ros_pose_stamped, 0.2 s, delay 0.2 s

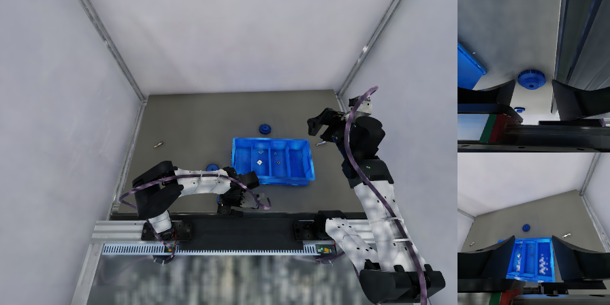R 316 -284 298, 97 6 -26, -2 -96 -29, 84. L 122 71 16, 0 1 -100, -99 16 0, 84. Camera -103 19 855, 48 4 -87, 0 -100 -4
right_pose: {position: {x: 0.3162, y: -0.2841, z: 0.2976}, orientation: {x: -0.786, y: 0.097, z: -0.600, w: 0.110}}
right_gripper: {position: 0.0844}
left_pose: {position: {x: 0.1221, y: 0.0713, z: 0.0165}, orientation: {x: -0.647, y: 0.763, z: 0.005, w: 0.003}}
left_gripper: {position: 0.0844}

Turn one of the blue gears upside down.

right_pose: {position: {x: 0.2849, y: -0.2269, z: 0.2741}, orientation: {x: -0.823, y: 0.080, z: -0.501, w: 0.257}}
left_pose: {position: {x: 0.1226, y: 0.0716, z: 0.0149}, orientation: {x: -0.646, y: 0.763, z: 0.004, w: 0.002}}
left_gripper: {position: 0.0319}
